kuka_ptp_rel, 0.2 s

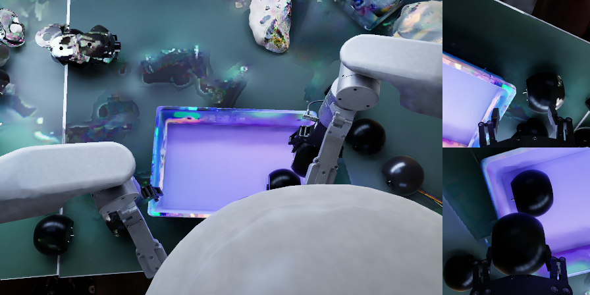R joints 93 48 -115 -107 1 -14 69, 312 -157 124, -17 6 -98, 31 95 0, 68. L joints -101 56 133 -132 13 11 -62, 220 208 105, -3 4 -100, -44 90 4, 70. Camera 110 44 899, 27 -1 -96, -5 -100 0

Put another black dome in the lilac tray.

R: PTP_REL {A1 0.21, A2 -3.45, A3 -0.10, A4 2.80, A5 0.53, A6 -1.80, A7 -0.28}
R: GRIP(27.0)
L: PTP_REL {A1 -0.77, A2 2.60, A3 1.42, A4 0.10, A5 1.12, A6 -1.17, A7 -0.41}
L: GRIP(70.6)
